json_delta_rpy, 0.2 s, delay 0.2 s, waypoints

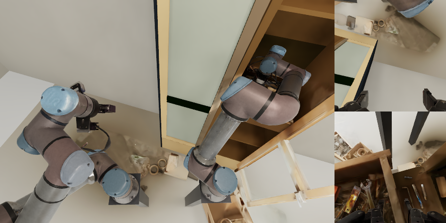R 534 -536 152, -23 14 -96, 57 82 -2, 34. L 261 303 418, 45 0 -89, 1 100 0, 87. Camera -136 33 1062, 52 -2 -86, -2 -100 1

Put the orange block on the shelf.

{"right": {"position": {"x": -99.1, "y": -114.1, "z": -3.3}, "rotation": {"roll": -6.4, "pitch": -7.5, "yaw": -2.9}, "grip": 0.40}}
